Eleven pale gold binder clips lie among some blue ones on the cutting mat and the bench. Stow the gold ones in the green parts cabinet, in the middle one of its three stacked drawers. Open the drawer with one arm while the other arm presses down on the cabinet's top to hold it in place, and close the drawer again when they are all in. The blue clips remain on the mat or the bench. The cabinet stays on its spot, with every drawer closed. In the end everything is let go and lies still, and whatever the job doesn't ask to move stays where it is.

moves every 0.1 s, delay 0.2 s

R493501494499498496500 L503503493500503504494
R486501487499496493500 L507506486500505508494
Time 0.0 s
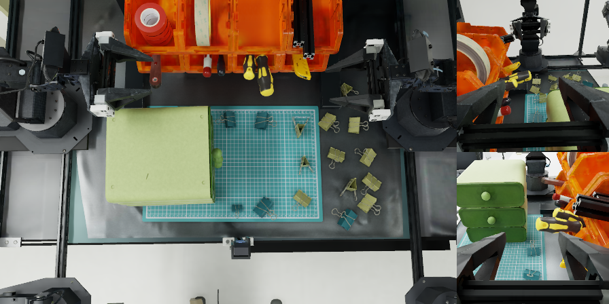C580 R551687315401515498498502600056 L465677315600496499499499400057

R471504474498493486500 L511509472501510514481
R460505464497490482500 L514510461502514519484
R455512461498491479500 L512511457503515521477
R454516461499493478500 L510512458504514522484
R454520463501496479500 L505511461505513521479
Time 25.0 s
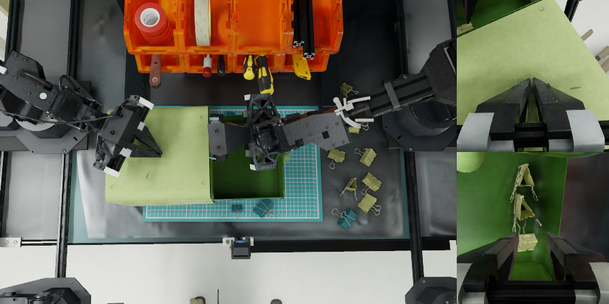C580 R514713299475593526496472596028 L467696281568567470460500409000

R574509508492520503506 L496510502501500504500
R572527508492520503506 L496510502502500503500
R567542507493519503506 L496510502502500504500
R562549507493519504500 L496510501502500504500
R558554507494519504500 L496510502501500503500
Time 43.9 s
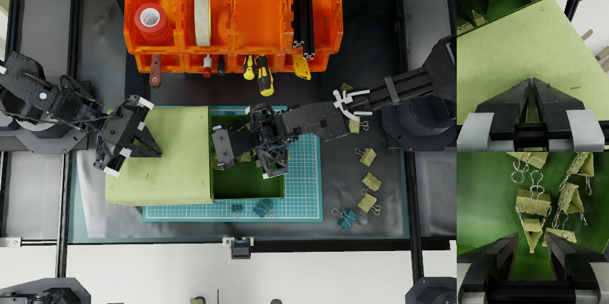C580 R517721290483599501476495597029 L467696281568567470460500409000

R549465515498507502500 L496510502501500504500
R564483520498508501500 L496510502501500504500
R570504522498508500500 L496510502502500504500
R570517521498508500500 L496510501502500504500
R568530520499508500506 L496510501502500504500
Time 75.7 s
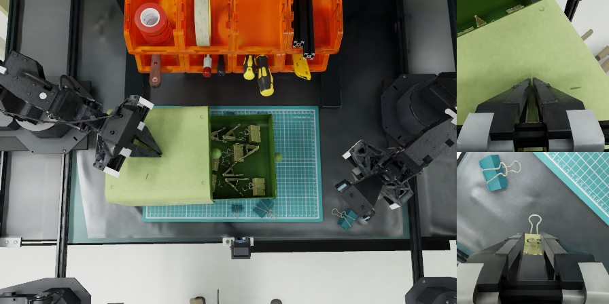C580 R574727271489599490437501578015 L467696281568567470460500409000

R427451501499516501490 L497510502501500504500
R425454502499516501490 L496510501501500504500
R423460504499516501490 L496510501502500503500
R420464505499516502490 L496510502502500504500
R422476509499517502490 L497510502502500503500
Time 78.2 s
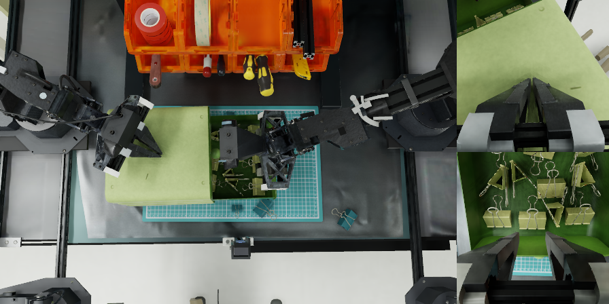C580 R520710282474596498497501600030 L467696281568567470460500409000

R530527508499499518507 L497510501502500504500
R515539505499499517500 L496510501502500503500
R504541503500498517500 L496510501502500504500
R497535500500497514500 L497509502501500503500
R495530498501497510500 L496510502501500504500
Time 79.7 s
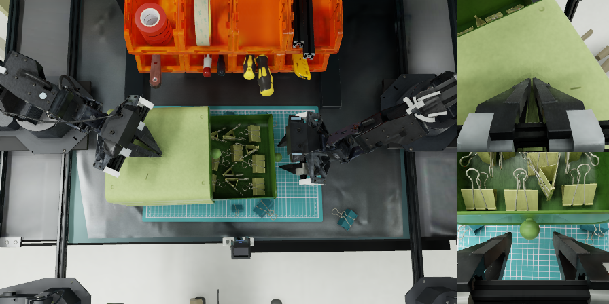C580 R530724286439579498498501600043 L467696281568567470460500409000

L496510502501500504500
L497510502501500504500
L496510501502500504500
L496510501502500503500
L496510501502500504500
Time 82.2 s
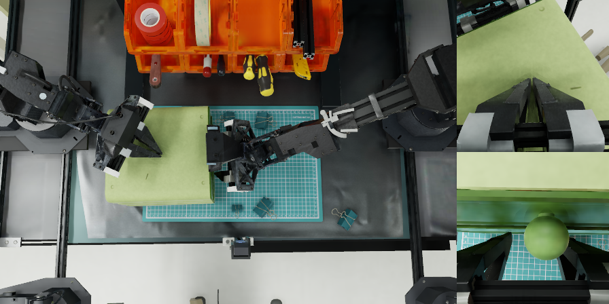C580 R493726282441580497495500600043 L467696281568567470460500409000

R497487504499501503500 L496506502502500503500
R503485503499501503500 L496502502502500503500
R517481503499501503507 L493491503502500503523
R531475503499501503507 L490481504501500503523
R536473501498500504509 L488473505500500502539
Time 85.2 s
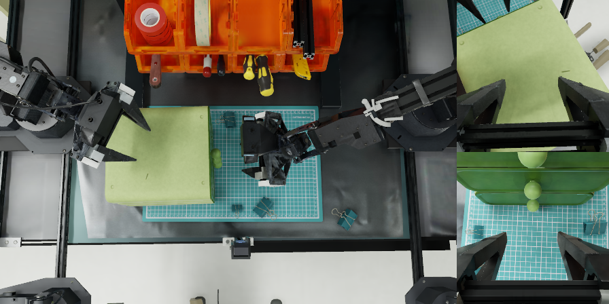C580 R509719284439579496496501600054 L460686284565570471460500408056

hold
hold
hold
hold
hold
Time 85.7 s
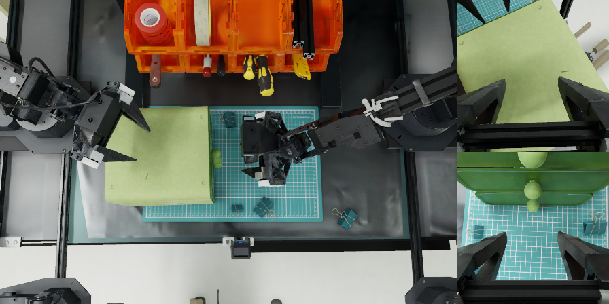C580 R509719284439579496496501600054 L460686284565570471460499408056

done
